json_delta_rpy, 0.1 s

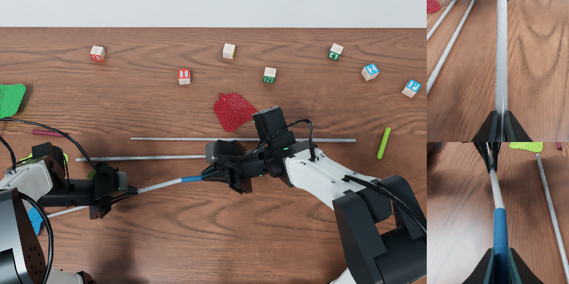R 266 13 119, -8 89 -45, 100 8 -3, 12. L 238 184 82, 17 -81 -56, -98 -20 0, 9. Camera 3 -16 893, 41 2 -91, 1 -100 -2

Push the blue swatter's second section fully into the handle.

{"right": {"position": {"x": 0.8, "y": 1.6, "z": 1.2}, "rotation": {"roll": -1.6, "pitch": -0.4, "yaw": 1.4}, "grip": 0.07}, "left": {"grip": 0.04}}
